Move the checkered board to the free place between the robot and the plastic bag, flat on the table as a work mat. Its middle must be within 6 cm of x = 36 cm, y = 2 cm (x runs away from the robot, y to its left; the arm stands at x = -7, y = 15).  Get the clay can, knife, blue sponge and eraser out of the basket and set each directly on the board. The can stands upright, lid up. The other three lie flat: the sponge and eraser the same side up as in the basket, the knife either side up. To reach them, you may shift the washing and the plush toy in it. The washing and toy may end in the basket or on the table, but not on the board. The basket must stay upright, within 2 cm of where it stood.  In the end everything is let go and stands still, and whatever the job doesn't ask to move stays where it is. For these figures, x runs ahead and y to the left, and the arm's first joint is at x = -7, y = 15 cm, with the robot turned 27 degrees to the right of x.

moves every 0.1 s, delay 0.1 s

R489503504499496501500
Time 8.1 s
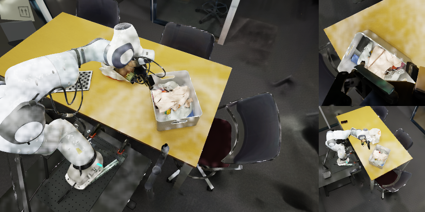C557 R486695410523597493435521573083e395615323

R478506508498491503500
R452513516496481506500
R432518522495473509500
R416521525494467511500
R409521524494464512500
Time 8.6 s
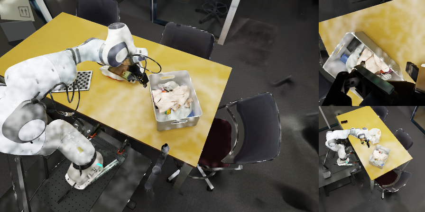C557 R473700417519598493422519559083e395615322

R408520523495463512500
R409520522496462512500
R410520522497462512500
R411521523497462512500
R413522525498462512500
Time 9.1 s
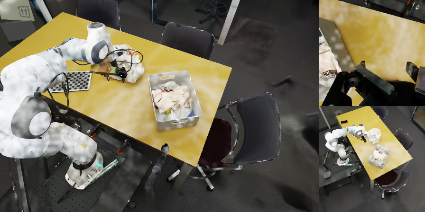C557 R437708428508600494402509516083e396615321

R414523528499461512500
R414525531501461512500
R414525533501462512500
R414525534502462512500
R414523536503462512500
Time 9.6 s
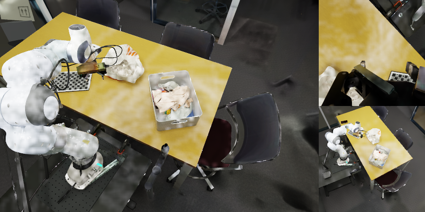C557 R403718438497600494405495468083e399614328

R414523538504462512500
R413523539504462513500
R412523540505462513500
R411523541505462513500
R411525541506463512500
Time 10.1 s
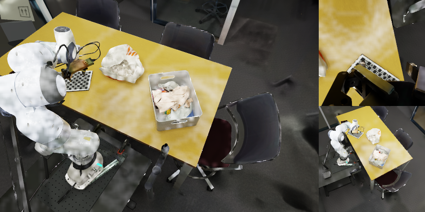C557 R369727448486599495432487428083e399615343

R411526541507464512500
R410529541508465512500
R410531541508466512500
R411534542508468512500
R412537542508470511500
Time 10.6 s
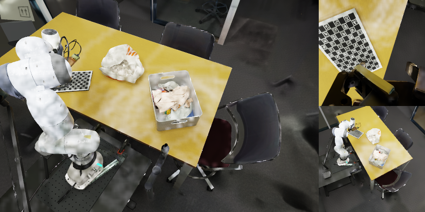C557 R336737460475597496472489405083e396622364

R414542543508473510500
R415546543508475509500
R417552542507478508500
R419556541507481507500
R428559539505487505500
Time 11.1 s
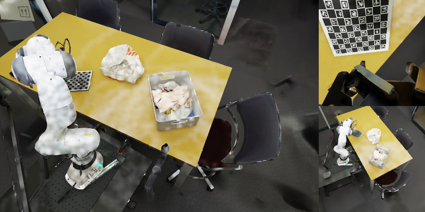C557 R305752470466594495504496400083e388638386

R435560537504491504500
R452549532503495502500
R466537528502497501500
R481521522
R491508518
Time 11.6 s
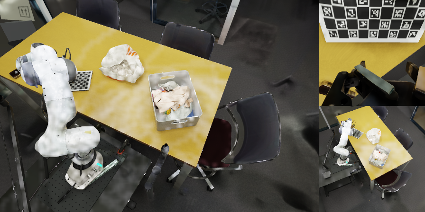C557 R285771477463593494513499401083e378658400

R498501513
R501498509
R502499506
R502500504
R502501503
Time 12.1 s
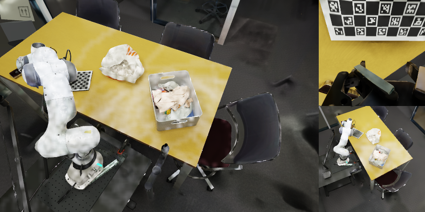C557 R283772480462592495513500401083e377662401

R501502502
hold
hold
hold
hold
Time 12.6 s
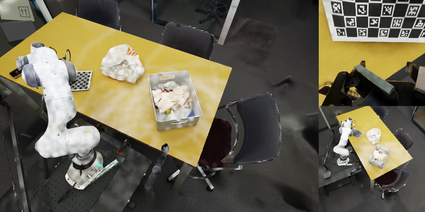C557 R284773481463593495514500401083e376663401

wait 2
R502505503
R503511507
R504518511
R504523513
R503522513
R501519512
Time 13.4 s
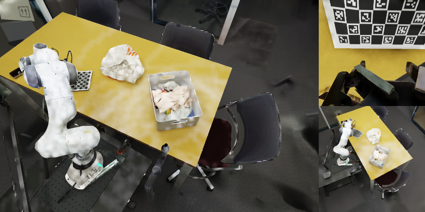C557 R285777483464593495514500401083e376666403

R500513510
R499508508
R502504506
R504502504
R508500504
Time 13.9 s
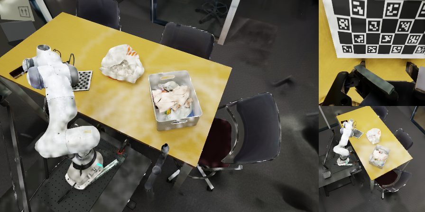C557 R286782486464593495513500401083e375671404

R512500504
R515499508500503501500
R517499511500506501500
R520499516500510501500
R522499520500514501500
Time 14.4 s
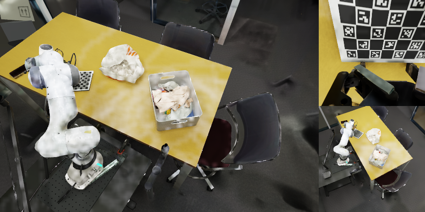C557 R289782489464593496512500401083e376671405

R526498524500519500500
R529498526500522500500
R532497525499523499500
R534496523499524498500
R537496520499524497500
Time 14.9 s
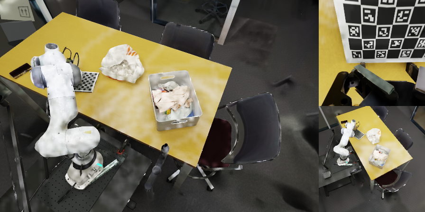C557 R300783499466594504492501400083e379671406

R538496518499523497500
R539496512498522497500
R540496508498521497500
R542496501498520497500
R543496496498518497500
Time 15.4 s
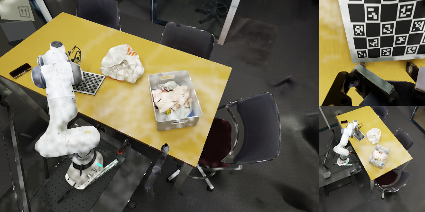C557 R314783507473596510469501405083e380670405

R544496488497515497500
R545496482497513497500
R546496476497510497500
R547496471497508497500
R548496467496506497500
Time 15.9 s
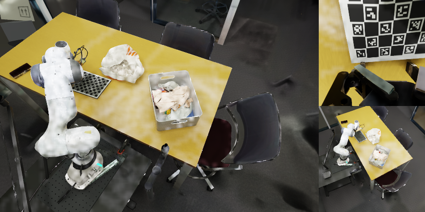C557 R328783507480597512457502410083e383664404

R549496465496506497500
R550496464497505496500
R550496463497504496500
R550496462497504496500
R551496461497503496500
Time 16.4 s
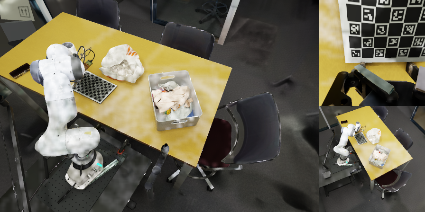C557 R344784500485599508453500412083e387656401

R553496460497503495500
R554496459498502495500
R554496459498502496500
R554496458498502496500
R554496457498502496500
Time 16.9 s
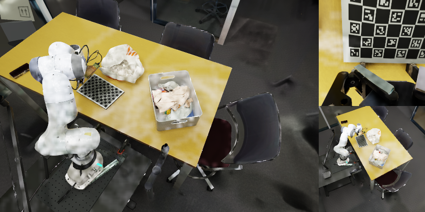C557 R362784491492600505450500413083e392648397

R555496457498501496500
R555496456498501496500
R556496455497501496500
R556496455497501496500
R555497454497501496500
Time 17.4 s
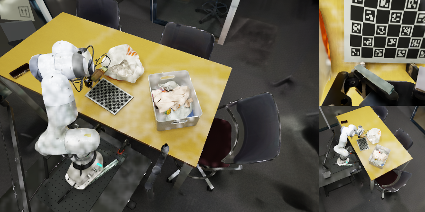C557 R382784481498600501448500414083e398642393

R553497455498501496500
R550497456498501496500
R541497461498501497500
R532497466
R521497472
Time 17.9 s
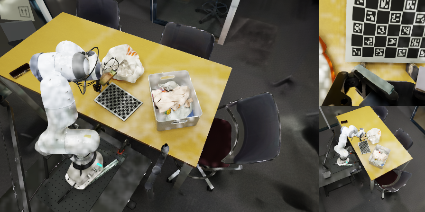C557 R400784470505600497446500416083e402637388

R515497477
R509497482
R505497485
R503497487
R503497488
